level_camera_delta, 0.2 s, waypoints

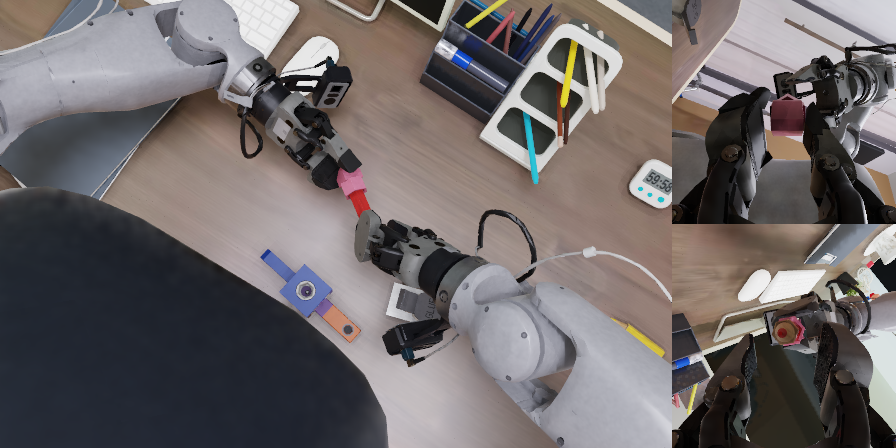R 50 746 127, -55 66 52, -82 -55 -16, 45. L 13 768 209, 75 12 -65, 35 -91 23, 23. Camera 967, 0 98 18, 100 0 0

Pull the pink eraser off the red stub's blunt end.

R502503489510513512501 L500500500500500500477
